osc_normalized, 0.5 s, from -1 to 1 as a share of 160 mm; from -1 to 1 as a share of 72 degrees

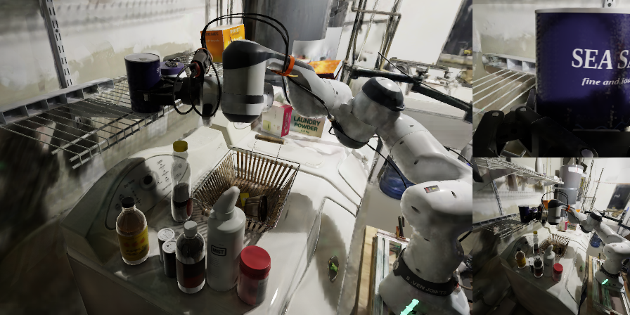R 791 77 366, 92 39 0, 39 -92 1, 85. Camera 262 657 632, 33 -78 -53, -91 -42 6

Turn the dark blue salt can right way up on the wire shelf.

[-0.002, 0.000, 0.002, 0.000, 0.000, 0.000, -0.02]
